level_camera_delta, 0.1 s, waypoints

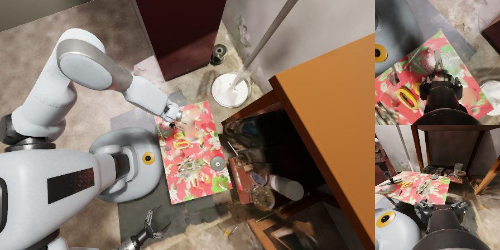R -117 752 -394, 70 59 40, 50 0 -87, 102. L -85 876 148, 0 100 0, 36 0 93, 62. Camera 888, 0 99 15, 100 0 0

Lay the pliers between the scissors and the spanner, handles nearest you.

L501486500500500500459
